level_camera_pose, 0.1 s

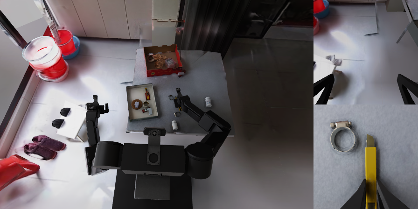R 185 1242 665, -9 94 34, 97 1 25, 15. L -394 1155 609, 0 62 78, 100 3 -2, 99. Camera 1255, 1 88 47, 100 -1 0
R546810416491594534597501525015 L402789402500562578600503498099

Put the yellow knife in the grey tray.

R546811416491594534597501525000
